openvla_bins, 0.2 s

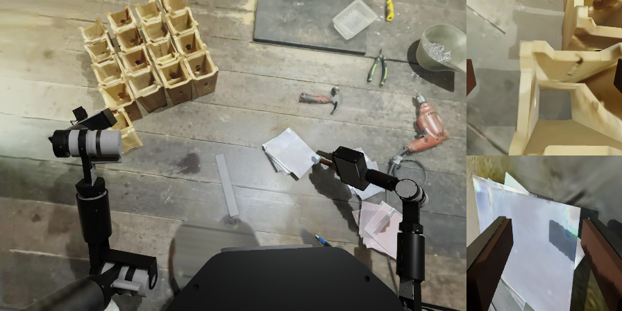R 320 7 947, -54 -30 79, 46 68 57, 37. L -415 -101 791, -26 -27 93, 87 -48 11, 74. Camera 945, 3 -29 -96

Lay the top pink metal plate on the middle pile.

127 129 132 128 128 128 124 128 128 128 128 128 128 255
